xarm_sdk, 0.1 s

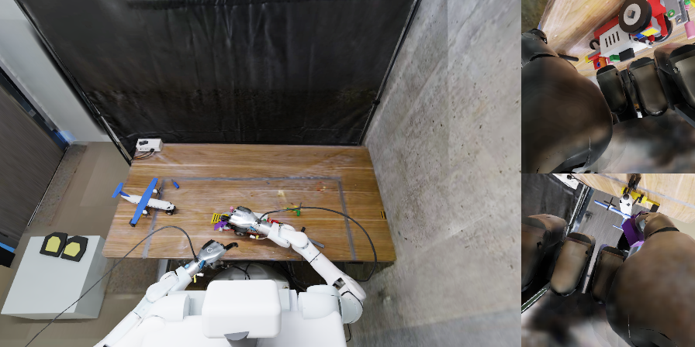R 408 107 191, 26 66 -71, -50 -53 -68, 12, tips -24 -151 235, -24 -170 236, -7 -144 142, 13 -146 138, 32 -150 128. L 276 74 120, 16 -52 -84, 89 -30 36, 74, tips -42 128 234, -43 215 235, -12 152 144, 5 158 133, 24 162 123. Camera -106 -29 1373, 55 -2 -83, -2 -100 2
right.set_servo_cartesian([408.0, 106.5, 190.9, -136.1, 11.1, -32.8])
right.set_gripper_position(103)
right.move_thumb(-24.0, -150.6, 234.9)
right.move_index(-23.8, -169.9, 236.4)
right.move_middle(-7.5, -144.1, 141.8)
right.move_ring(12.5, -146.0, 137.6)
right.move_little(32.2, -149.7, 128.1)
left.set_servo_cartesian([276.2, 74.1, 120.2, 157.0, 24.4, 61.6])
left.set_gripper_position(662)
left.move_thumb(-42.1, 127.5, 234.0)
left.move_index(-43.3, 214.8, 234.6)
left.move_middle(-12.3, 152.4, 143.9)
left.move_ring(5.3, 158.4, 133.0)
left.move_little(24.1, 162.5, 123.1)

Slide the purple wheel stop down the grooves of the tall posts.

right.set_servo_cartesian([400.8, 115.8, 169.8, -142.1, 4.6, -29.6])
right.set_gripper_position(0)
right.move_little(32.1, -149.7, 128.0)
left.set_servo_cartesian([276.4, 74.3, 120.3, 157.0, 24.4, 61.6])
left.set_gripper_position(678)
left.move_thumb(-42.0, 128.0, 234.1)
left.move_index(-43.2, 214.6, 234.6)
left.move_middle(-12.2, 152.3, 144.0)
